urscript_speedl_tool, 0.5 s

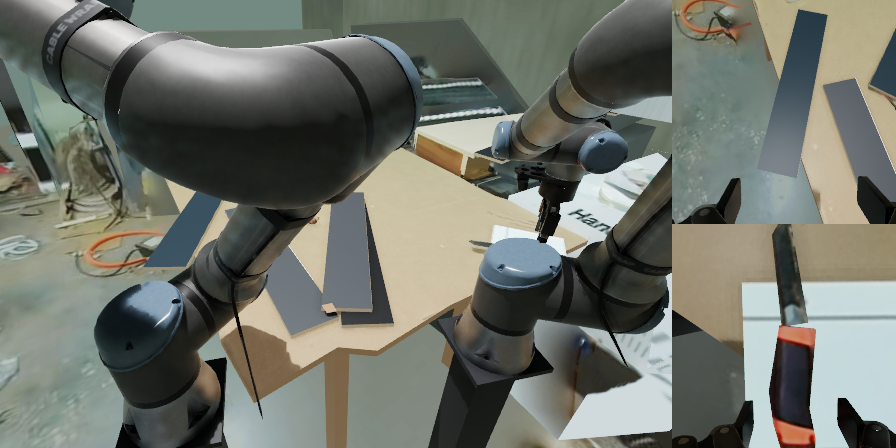R 523 498 744, 0 100 -1, 43 0 90, 66. L -420 181 697, -9 89 46, 97 -3 25, 88. Camera 584, 0 53 85, 100 0 0

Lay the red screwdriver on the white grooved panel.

speedl(in_tool([0.230, 0.126, -0.028, 0.00, 0.00, 0.15]), a=5) # right
rq_move(64) # right
speedl(in_tool([0.000, 0.000, 0.000, 0.00, 0.00, 0.00]), a=5) # left
rq_move(0) # left
